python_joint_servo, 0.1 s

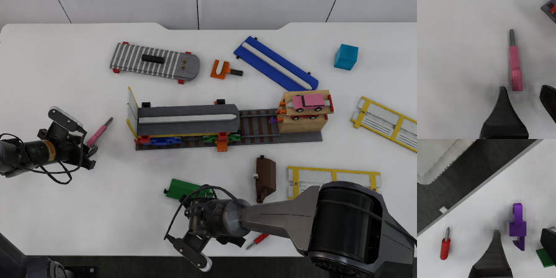R joints 71 119 -61 -16 40 -58, 135 -4 32, 11 -8 -99, 61 79 0, 55. L joints 21 117 -39 82 -28 -32, 339 326 27, 46 -31 -83, -55 -84 1, 45. Camera 11 5 845, 38 0 -92, -2 -100 -1
right.servo_j([1.240, 2.081, -1.057, -0.284, 0.690, -1.018])
right.gripper.move(0.055)
left.servo_j([0.359, 2.038, -0.675, 1.428, -0.487, -0.554])
left.gripper.move(0.045)

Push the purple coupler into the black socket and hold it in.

right.servo_j([1.237, 2.100, -1.033, -0.308, 0.649, -0.997])
left.servo_j([0.337, 2.065, -0.695, 1.363, -0.479, -0.500])
